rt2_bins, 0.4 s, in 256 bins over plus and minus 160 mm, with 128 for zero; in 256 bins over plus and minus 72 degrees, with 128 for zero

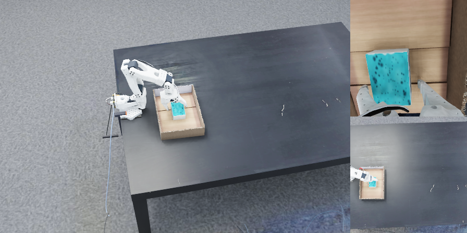R 148 -41 25, 4 0 -100, -100 8 -4, 66. Camera 8 -932 1066, 11 63 -77, 99 -17 0

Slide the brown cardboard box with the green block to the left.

0 126 125 163 129 131 125 110
